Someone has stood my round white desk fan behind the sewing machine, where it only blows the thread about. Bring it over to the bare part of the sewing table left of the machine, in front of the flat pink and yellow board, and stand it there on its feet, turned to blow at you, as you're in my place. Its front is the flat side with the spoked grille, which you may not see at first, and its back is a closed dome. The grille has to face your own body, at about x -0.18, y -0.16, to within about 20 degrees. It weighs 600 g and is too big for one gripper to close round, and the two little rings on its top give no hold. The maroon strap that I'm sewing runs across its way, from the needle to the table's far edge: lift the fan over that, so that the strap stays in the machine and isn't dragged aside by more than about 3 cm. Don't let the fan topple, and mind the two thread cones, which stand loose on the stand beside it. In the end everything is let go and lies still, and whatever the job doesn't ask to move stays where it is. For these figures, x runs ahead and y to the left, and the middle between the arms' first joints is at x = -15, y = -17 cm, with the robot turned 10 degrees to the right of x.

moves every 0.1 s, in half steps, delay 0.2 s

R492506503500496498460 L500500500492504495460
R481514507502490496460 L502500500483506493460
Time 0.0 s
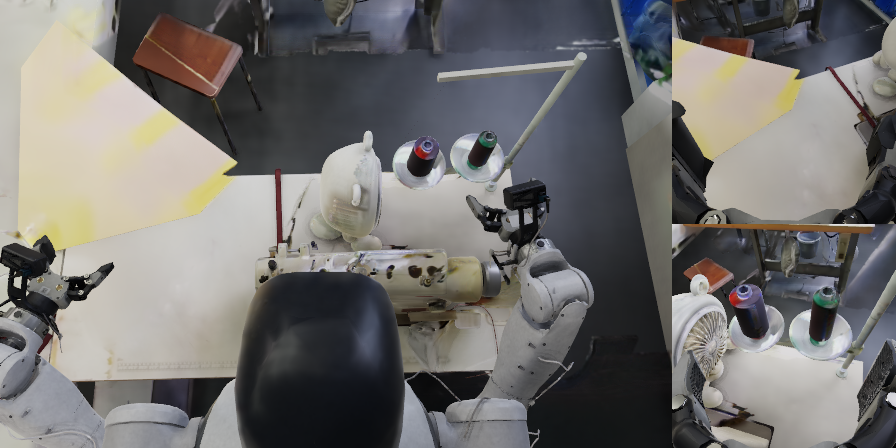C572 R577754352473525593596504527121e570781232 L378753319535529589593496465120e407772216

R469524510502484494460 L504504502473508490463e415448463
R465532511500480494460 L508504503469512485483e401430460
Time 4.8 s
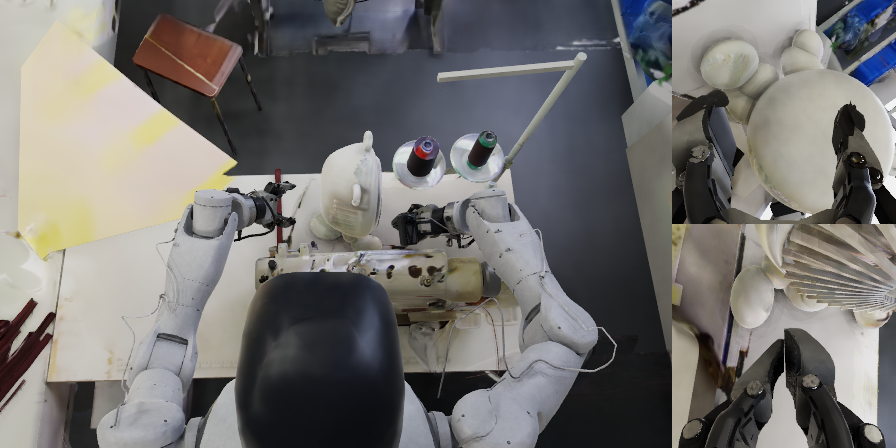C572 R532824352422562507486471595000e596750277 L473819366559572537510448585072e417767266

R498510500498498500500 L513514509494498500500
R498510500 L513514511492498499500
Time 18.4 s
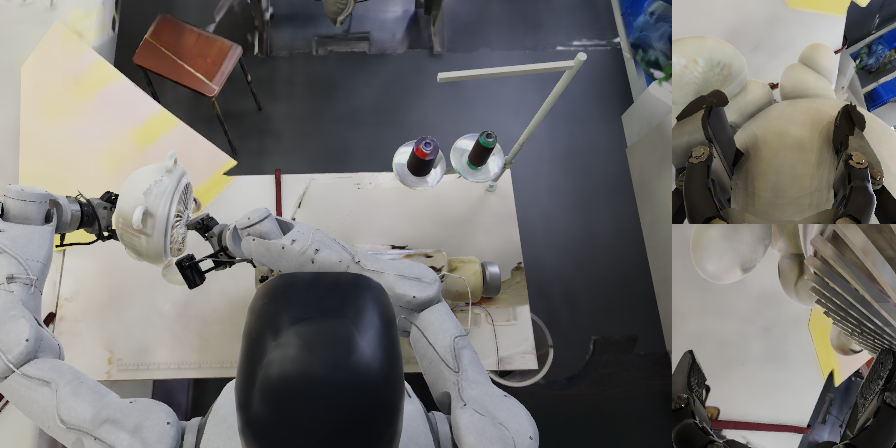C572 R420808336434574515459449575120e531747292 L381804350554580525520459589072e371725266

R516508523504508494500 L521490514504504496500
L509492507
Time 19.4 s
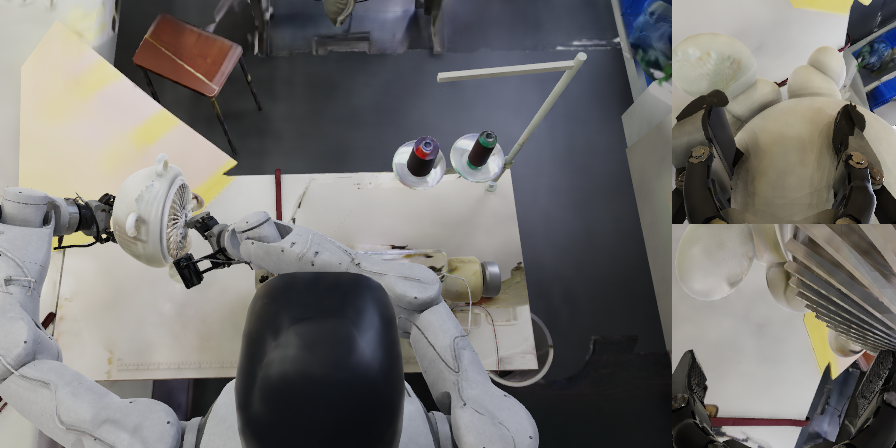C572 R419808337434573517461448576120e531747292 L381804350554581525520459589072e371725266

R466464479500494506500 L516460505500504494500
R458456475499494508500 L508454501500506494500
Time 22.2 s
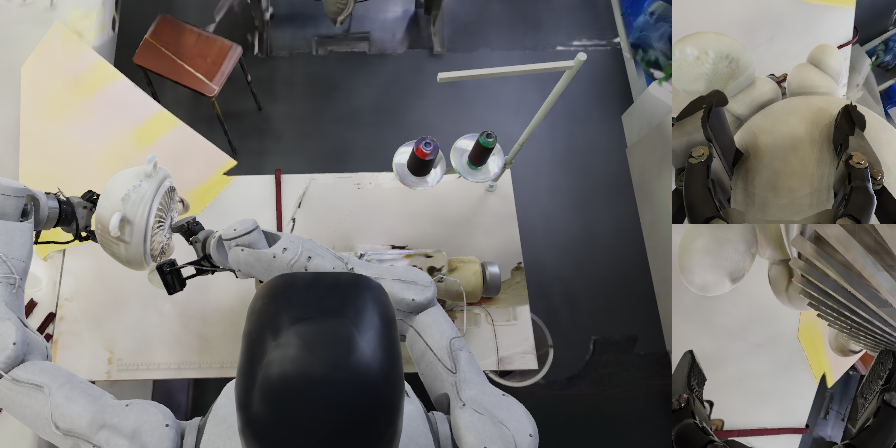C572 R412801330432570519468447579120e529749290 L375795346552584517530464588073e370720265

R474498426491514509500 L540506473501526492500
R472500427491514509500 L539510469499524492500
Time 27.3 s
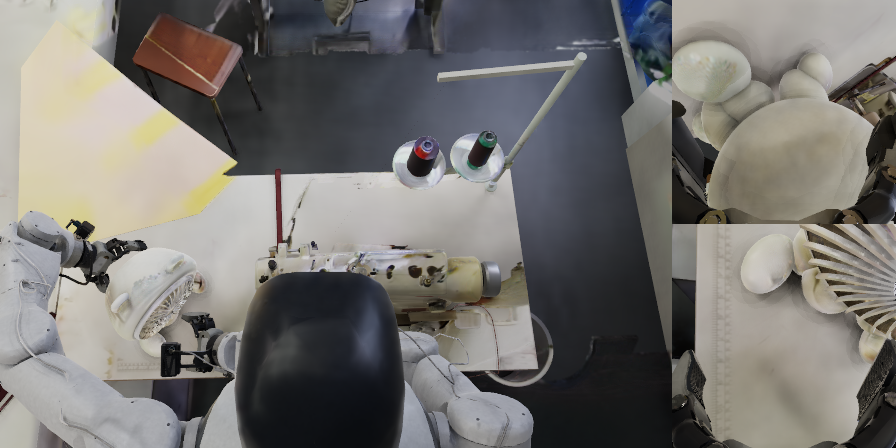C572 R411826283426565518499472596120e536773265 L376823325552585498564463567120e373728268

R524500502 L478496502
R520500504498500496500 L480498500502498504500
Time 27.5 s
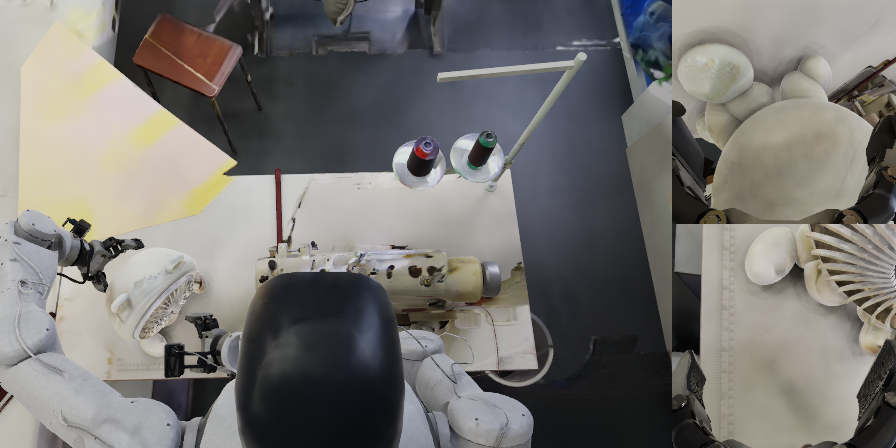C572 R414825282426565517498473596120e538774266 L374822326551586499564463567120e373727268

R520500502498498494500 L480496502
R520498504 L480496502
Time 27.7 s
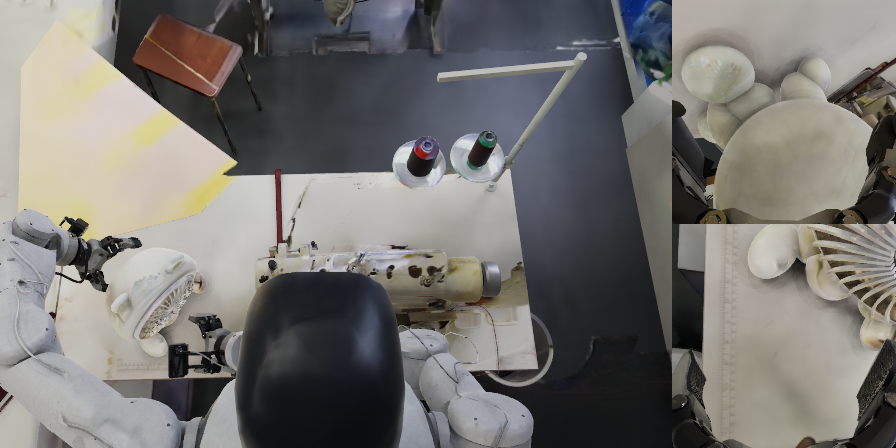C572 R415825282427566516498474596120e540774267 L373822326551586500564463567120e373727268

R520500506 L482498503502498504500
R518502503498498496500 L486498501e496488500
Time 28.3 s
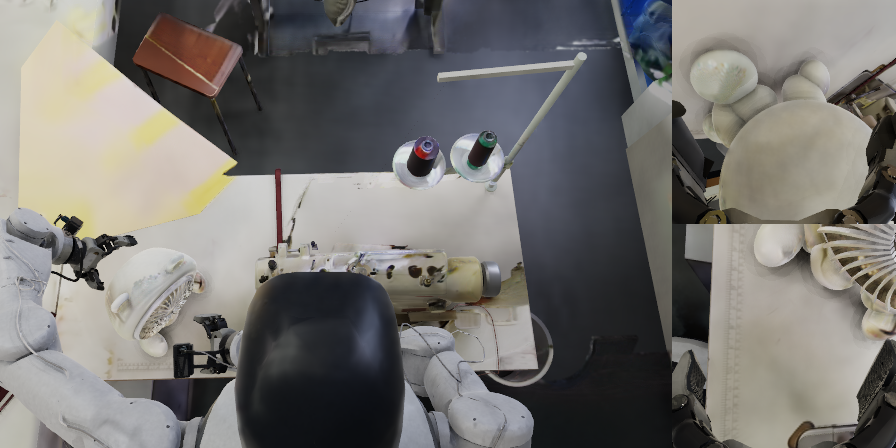C572 R419824281428568514495475597120e543774268 L370821327549587501564463567120e373726269

R508506505 L488502497
R506506504 L490502497
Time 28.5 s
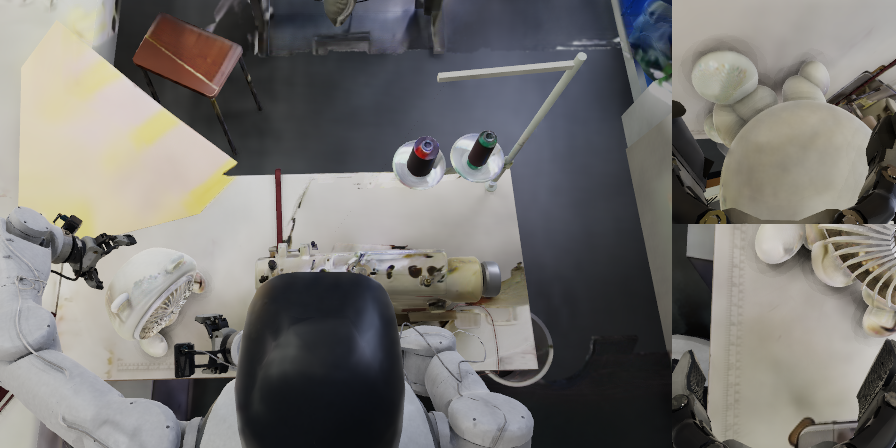C572 R419823281428569513495476597120e543774268 L370820328549587501565463567120e373726269

R506506504 L490502497
R506506504 L490502497
R506504504 L492502497
R504502502 L494502498
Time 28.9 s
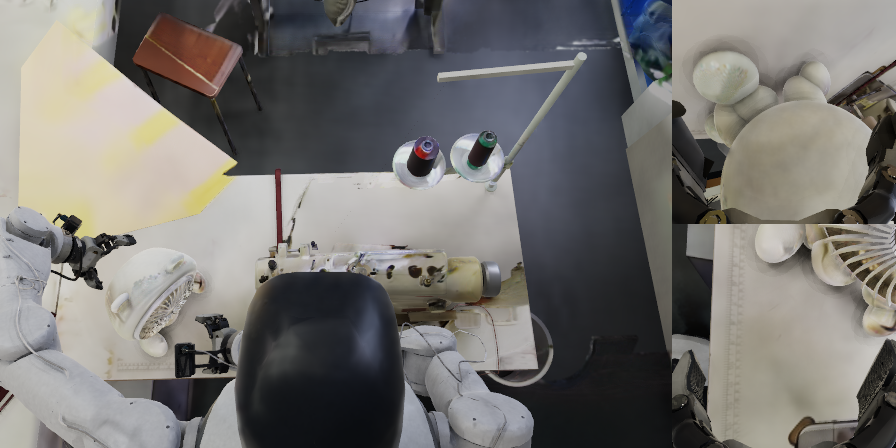C572 R420824282429569514495476597120e543774268 L370820327549587501565463567120e373726269

hold
hold
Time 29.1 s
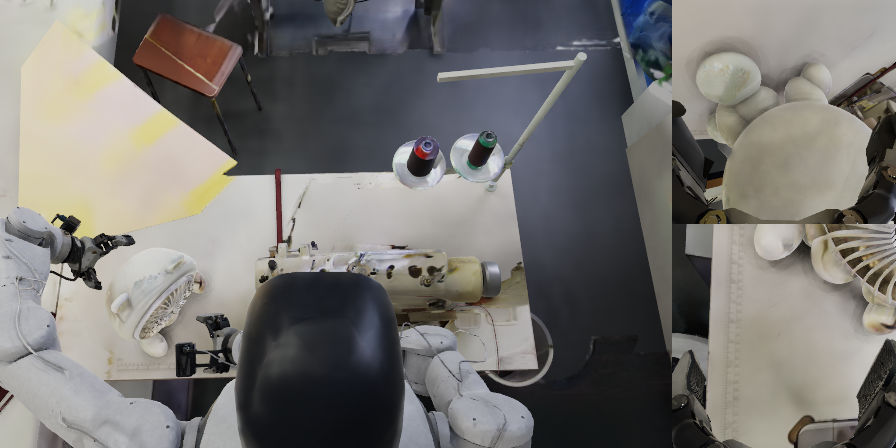C572 R420824282429569514495475597120e543774268 L369820327548588501565464567120e373726269

hold
hold
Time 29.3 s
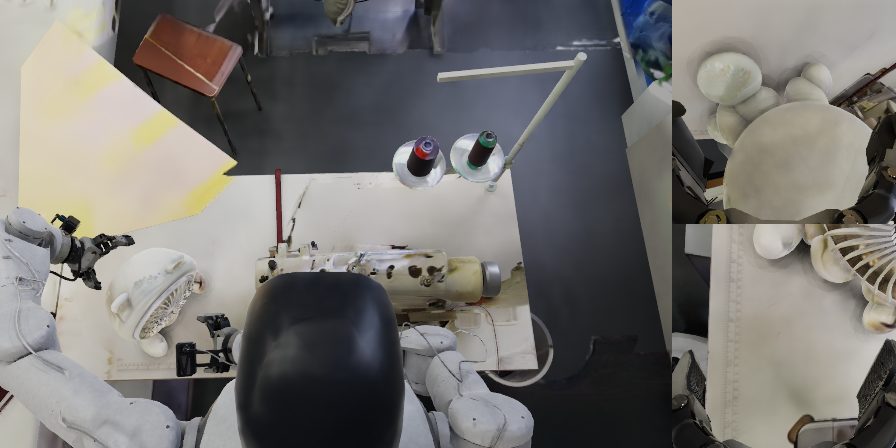C572 R420824282429569514495475597120e543774268 L369820327548588501565464567120e373726269

hold
hold
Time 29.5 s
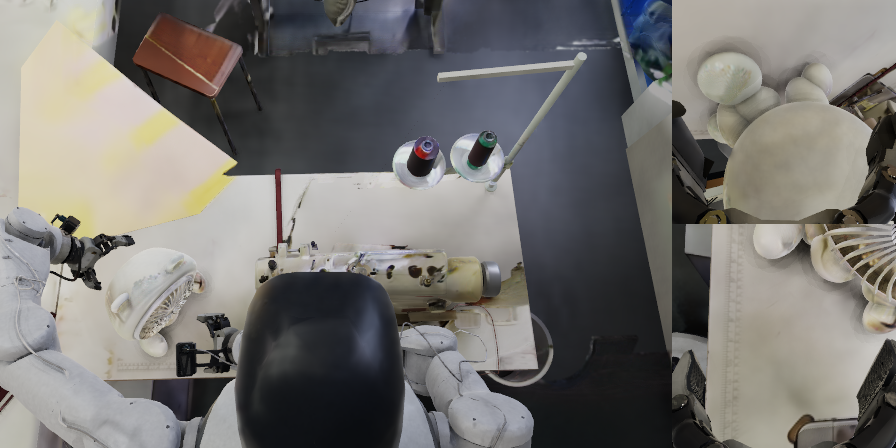C572 R420824282429569514495475597120e543774268 L369821327548588501565464567120e373726269

hold
hold
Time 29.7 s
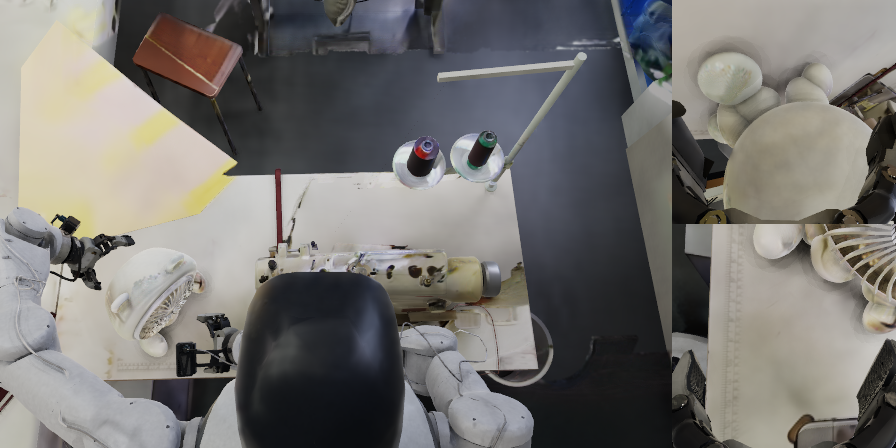C572 R420824282429569514495475597120e543774268 L369821327548588501565464567120e373726269

hold
hold
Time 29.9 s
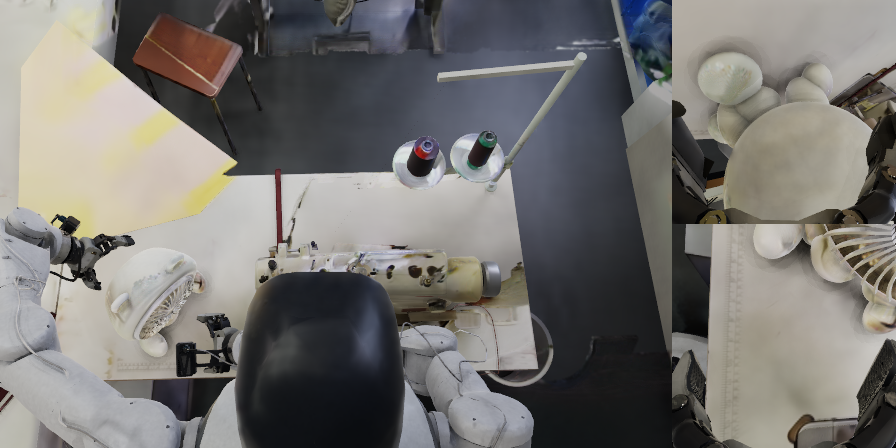C572 R420824282429569514495475597120e543774268 L369821327548588501565464567120e373726269

hold
hold
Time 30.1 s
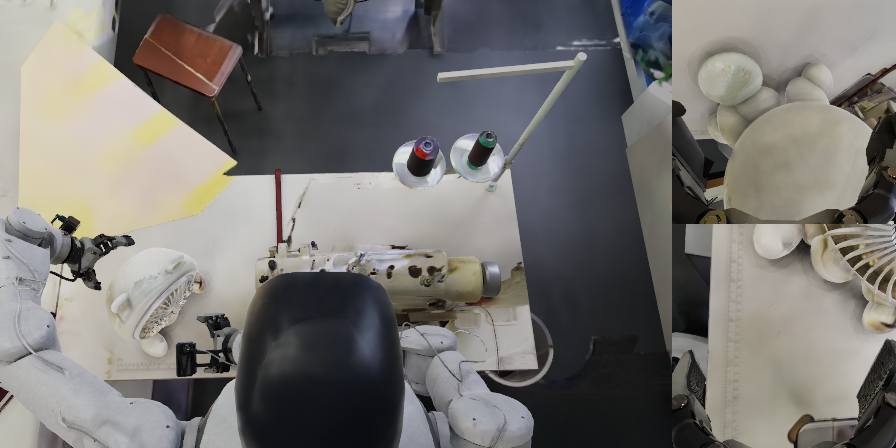C572 R420824282429569514495475597120e543774268 L369821327548588501565464567120e373726269

hold
hold
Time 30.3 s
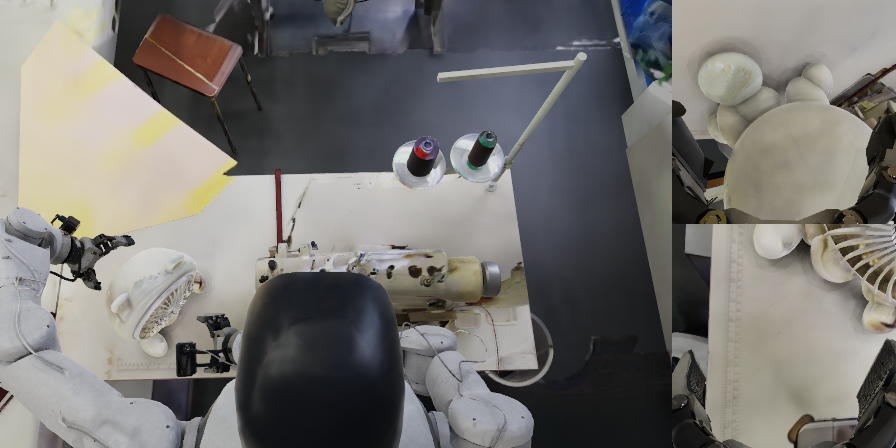C572 R420824282429569514495475597120e543774268 L369821327548588501565464567120e373726269

done
